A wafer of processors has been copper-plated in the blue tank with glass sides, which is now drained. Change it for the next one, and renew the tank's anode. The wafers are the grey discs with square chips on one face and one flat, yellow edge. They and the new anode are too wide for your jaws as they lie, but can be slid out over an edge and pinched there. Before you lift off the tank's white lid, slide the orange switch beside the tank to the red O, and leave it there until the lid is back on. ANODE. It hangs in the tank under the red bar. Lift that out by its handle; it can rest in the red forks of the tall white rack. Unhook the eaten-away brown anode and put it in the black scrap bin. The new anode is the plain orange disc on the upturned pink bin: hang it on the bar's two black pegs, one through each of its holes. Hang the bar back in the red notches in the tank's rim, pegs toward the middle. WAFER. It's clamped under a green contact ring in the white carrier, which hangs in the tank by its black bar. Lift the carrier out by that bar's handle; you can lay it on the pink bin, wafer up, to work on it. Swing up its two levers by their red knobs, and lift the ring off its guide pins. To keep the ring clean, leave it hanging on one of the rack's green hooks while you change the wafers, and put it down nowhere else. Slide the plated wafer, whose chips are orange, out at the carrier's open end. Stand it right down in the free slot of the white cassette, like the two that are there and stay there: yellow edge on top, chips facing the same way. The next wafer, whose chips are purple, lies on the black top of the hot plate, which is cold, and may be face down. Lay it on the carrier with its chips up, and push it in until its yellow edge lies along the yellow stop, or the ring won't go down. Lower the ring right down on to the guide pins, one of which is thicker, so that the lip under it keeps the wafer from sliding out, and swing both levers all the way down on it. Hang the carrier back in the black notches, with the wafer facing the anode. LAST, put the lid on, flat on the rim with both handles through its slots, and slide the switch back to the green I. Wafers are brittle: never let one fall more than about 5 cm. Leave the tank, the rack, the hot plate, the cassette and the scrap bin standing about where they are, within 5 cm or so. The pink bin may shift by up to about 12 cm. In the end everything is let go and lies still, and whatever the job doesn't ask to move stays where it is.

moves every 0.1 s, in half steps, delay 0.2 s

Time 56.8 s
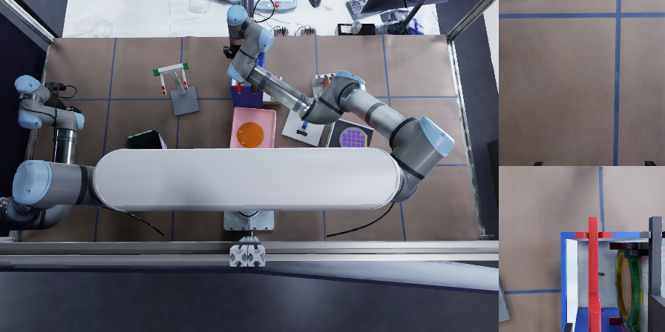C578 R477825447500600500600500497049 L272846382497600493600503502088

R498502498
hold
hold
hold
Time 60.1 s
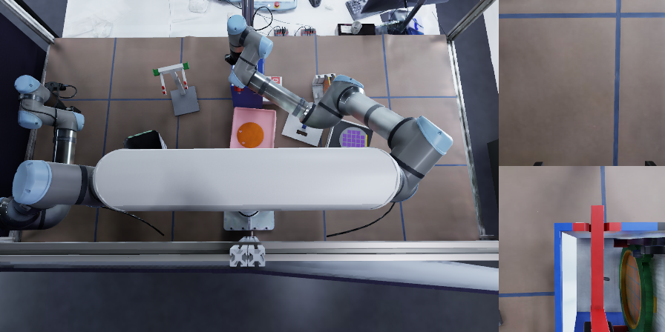C578 R477836446501600500600499497014 L272846382497600493600503502088

R500470504
R500480504
R500488504
R500492504
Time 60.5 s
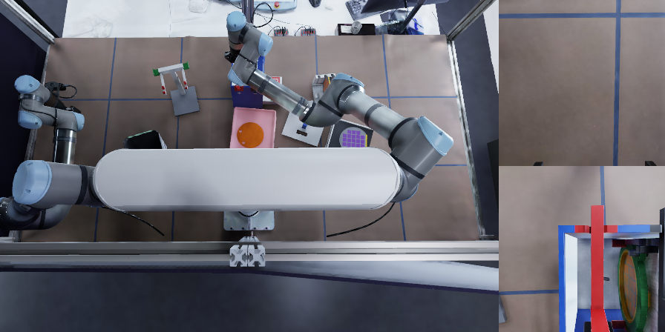C578 R477831446501600500600499497014 L272846382497600493600503502088

R500494504
R500494504
R500496502
hold
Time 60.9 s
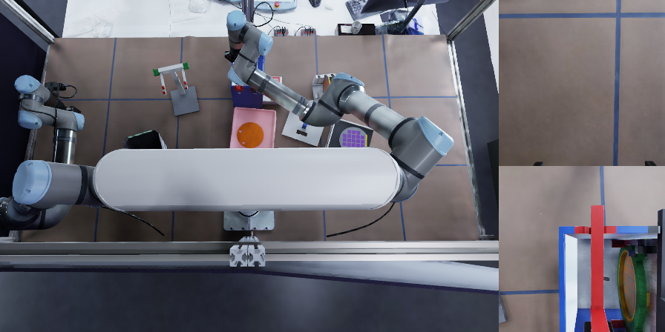C578 R477831446501600500600499497014 L272846382497600493600503502088

hold
hold
R498452502
R498360502
R500314500
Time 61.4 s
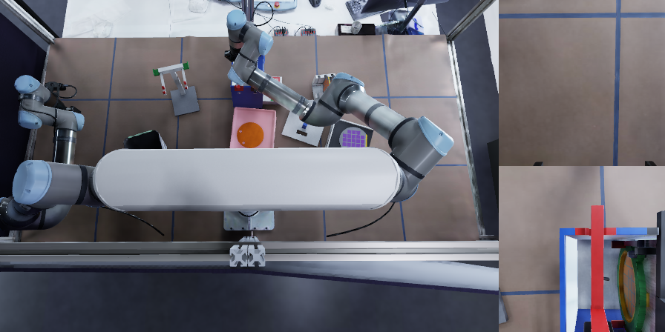C578 R477830446500600500600500497014 L272846382497600493600503502088

R500334498
R500382496
R502432496
R500468498
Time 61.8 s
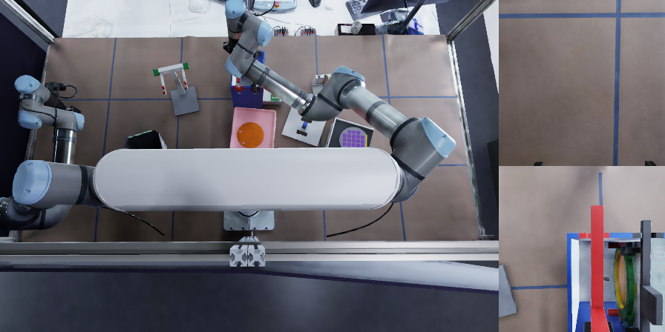C578 R476813447500600500600500497014 L272846382497600493600503502088

R500486498
R500494500
hold
hold
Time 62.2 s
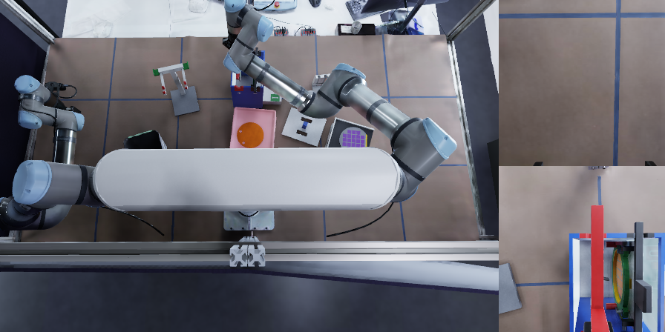C578 R476806446500600500600500497014 L272846382497600493600503502088

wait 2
R500454502
R500362502
R500314500
R500334498
